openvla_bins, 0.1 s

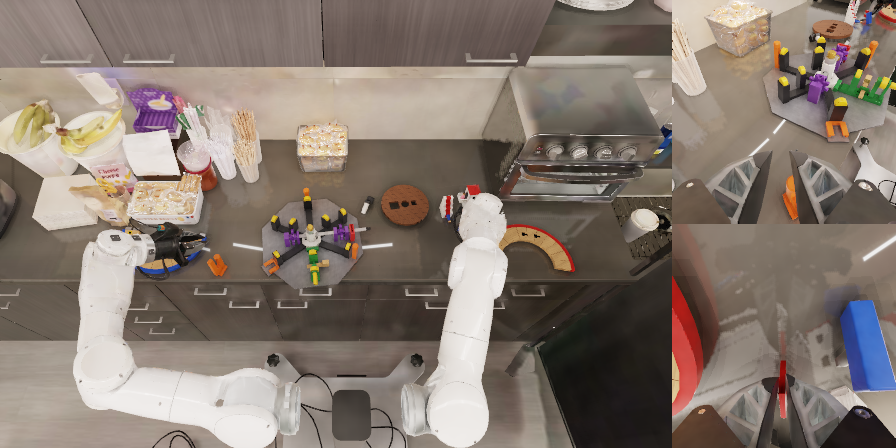R 484 -6 1413, 27 9 96, -84 -46 28, 4. L -388 46 1209, 62 -11 78, 62 68 -39, 14. Camera 1234, -1 -51 -86

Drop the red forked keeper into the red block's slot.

125 124 120 131 127 134 0 128 128 128 128 128 128 48
